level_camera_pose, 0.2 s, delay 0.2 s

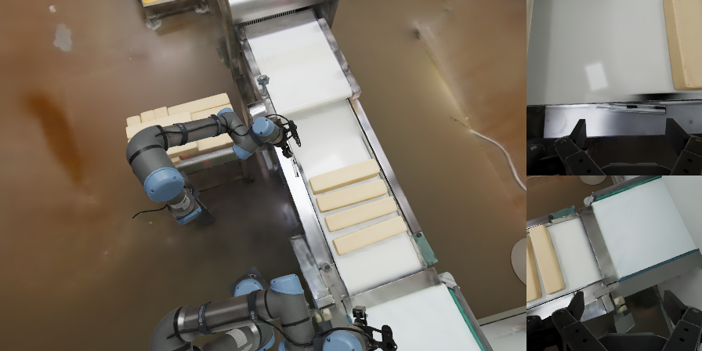R 308 989 -182, 47 88 -4, -4 -2 -100, 88. L 121 1303 559, 41 90 13, 29 0 -96, 87. Camera 1493, 0 95 30, 100 0 0
R577747204547588496496498400088 L530826390541590513529500404087

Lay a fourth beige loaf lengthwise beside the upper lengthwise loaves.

L563826379541590513529500404087
